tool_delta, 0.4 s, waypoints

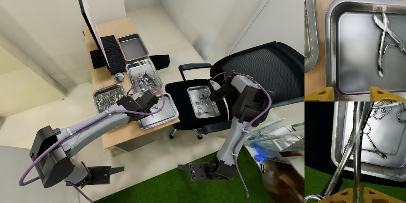R 427 764 400, -16 99 2, 95 15 27, 5. L -59 620 245, 0 93 37, 93 -14 35, 28. Camera 736, 0 89 45, 100 0 0

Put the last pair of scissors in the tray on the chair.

R497538605496501502496 L477546527516518504501
